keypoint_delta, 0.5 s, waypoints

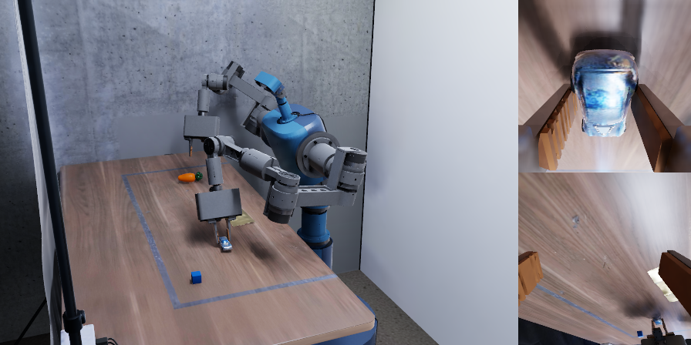R -236 636 1961, -7 93 -37, 98 0 -17, 68. L -113 752 1461, 13 93 -35, 94 0 34, 31. Base. Camera 778, 0 34 94, 100 0 0

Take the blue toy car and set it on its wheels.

R500500500 L500504500518499507482499494 B500500500
